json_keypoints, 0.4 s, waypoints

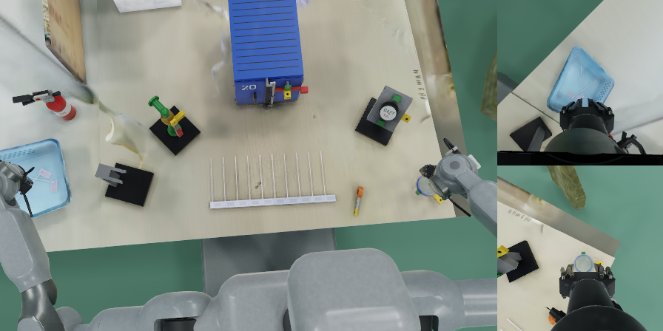R 302 -480 58, 9 -17 -98, -86 -52 1, 66. L 407 710 139, 23 21 -95, 70 64 31, 20. Camera 109 85 1492, 20 -1 -98, -8 -100 0
{"right": {"points": [291.8, -460.1, 175.8, 339.2, -458.3, 57.5, 265.7, -502.7, 58.5]}, "left": {"points": [379.7, 685.4, 252.8, 421.3, 723.1, 144.9, 393.6, 697.6, 132.6]}}

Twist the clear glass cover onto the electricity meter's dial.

{"right": {"points": [291.5, -456.1, 196.8, 325.8, -469.3, 80.3, 288.3, -494.0, 80.8]}, "left": {"points": [380.0, 676.9, 254.3, 424.9, 714.8, 147.7, 395.6, 690.8, 134.4]}}
